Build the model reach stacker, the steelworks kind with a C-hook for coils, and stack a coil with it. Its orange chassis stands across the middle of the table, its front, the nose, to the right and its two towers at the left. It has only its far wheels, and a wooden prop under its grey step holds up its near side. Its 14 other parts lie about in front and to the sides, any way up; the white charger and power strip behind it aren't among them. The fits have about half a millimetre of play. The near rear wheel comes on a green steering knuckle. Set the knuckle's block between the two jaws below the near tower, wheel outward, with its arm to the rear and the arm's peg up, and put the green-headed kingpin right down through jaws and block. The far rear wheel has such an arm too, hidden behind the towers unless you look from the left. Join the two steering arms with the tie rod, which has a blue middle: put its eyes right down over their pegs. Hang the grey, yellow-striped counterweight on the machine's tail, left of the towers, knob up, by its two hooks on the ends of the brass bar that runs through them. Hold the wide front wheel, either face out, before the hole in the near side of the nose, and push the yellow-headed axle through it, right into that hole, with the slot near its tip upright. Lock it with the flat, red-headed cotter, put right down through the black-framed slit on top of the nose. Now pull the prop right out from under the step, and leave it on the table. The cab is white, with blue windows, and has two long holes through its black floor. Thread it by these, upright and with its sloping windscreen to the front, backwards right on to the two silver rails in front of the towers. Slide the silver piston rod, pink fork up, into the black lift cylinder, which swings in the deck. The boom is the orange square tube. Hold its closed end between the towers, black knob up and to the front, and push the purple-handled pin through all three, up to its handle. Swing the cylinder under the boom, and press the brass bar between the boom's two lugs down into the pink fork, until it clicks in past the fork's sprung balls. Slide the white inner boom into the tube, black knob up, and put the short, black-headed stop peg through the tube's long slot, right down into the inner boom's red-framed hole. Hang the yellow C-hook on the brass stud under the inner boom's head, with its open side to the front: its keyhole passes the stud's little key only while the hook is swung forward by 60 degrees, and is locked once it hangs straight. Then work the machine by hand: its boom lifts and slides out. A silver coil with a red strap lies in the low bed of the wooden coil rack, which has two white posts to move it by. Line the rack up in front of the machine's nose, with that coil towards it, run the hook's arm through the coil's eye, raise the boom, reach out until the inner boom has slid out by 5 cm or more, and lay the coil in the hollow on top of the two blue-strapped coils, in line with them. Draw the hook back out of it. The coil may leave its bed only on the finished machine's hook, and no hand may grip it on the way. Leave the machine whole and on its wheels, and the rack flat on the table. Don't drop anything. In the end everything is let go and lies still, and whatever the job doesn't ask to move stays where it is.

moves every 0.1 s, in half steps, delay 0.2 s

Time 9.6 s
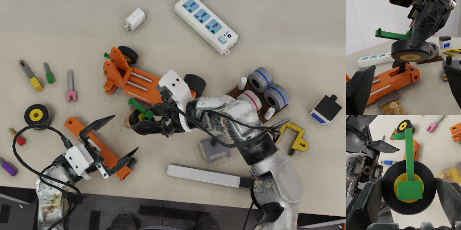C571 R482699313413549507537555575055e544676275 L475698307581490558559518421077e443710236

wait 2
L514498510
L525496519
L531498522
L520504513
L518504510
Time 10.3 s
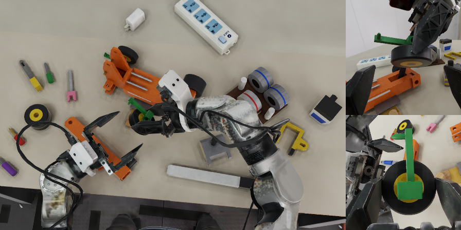C571 R482699313413549507537555575055e544676275 L478697309580488558559517421077e444711237

L516504510501500504500
L516502512
L514502512
L514504510
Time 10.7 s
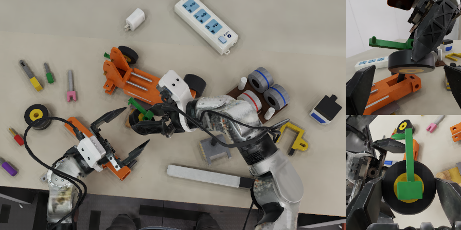C571 R482699313413549507537555575055e544676275 L481697311581489558559518421077e445711240

L514504510
L514504510
L509504507
L505506503
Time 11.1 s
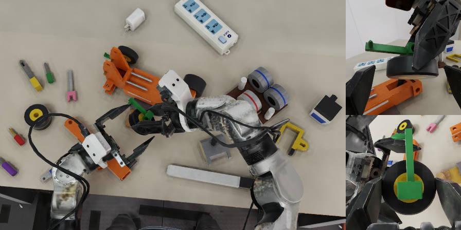C571 R482699313413549507537555575055e544676275 L484696313581489558559518421077e446711241

L502506502498500502464
L500504502498500502464
L500504502500500502477
L500504502500500502486
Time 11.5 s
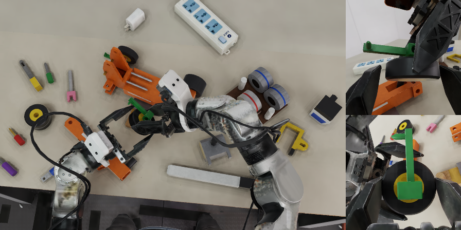C571 R482699313413549507537555575055e544676275 L484697314581489558559518421060e446712242

L500504502500500502486
L500502500500500502486
hold
hold
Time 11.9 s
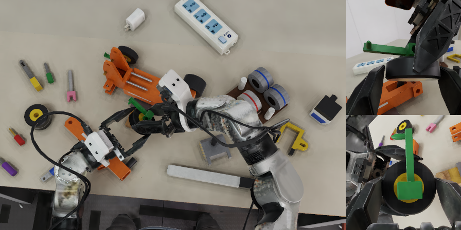C571 R482700313413549507537555575055e544676275 L484697314581489558559518421055e446712242

hold
hold
R498500498500500500514
R498500498500500500512
R498500498500500500508
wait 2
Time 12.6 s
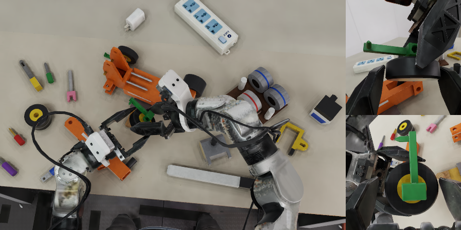C571 R482699313413549507537555575066e544676275 L485698314581491558559519421055e446712242

hold
R516492498
R532484497
R562470493504504499500
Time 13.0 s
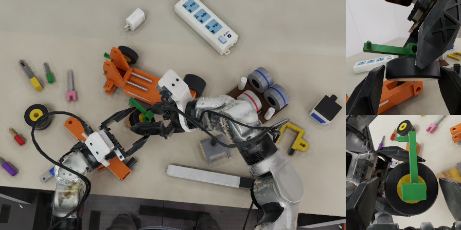C571 R482699313413549507537555575066e545676275 L484697314581490558559519421055e446712242

R583462490510508499500
R607462489528524496500
R611472482544534494500
R619470481554540494500 L489500508488494504490
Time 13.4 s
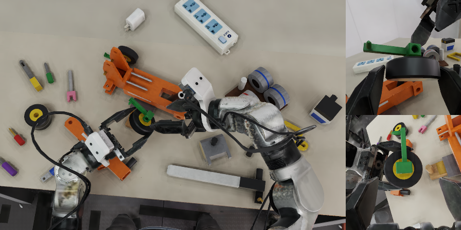C571 R495694313414550515542551575066e554674270 L484697314581490558559519421055e446711242

R617462485560540493500 L480502513475490508490
R615466486556536496500 L463504521458482514490
R622470491554534496500 L454504529446478516490
R624484490548526497491 L448504532438476519490
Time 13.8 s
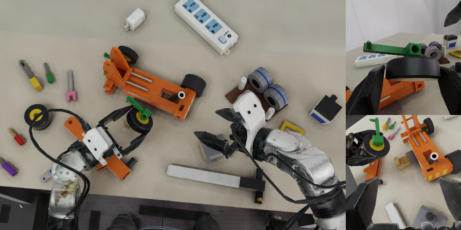C571 R518693309425545548563528572066e570677251 L482697315579498561561514422055e443710244

R628488490546520495491e505514406 L444508530434474520490
R632496489540516496488e496522428 L437518529432472520490
R640504490538516495492 L435524527430470520490
R614508490525512494493 L433540528428470520490
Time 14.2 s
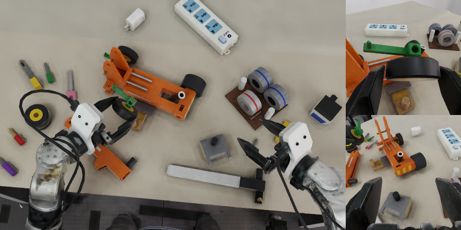C571 R539693306434530568574513566056e574679231 L474697321569530566570497429055e437704254

R587512490517508493500 L431556526426468519490
R547510491507504493500 L439582523432470518490
R525512494501504496500 L448594518437476515490
R509510495 L460594518451480511490
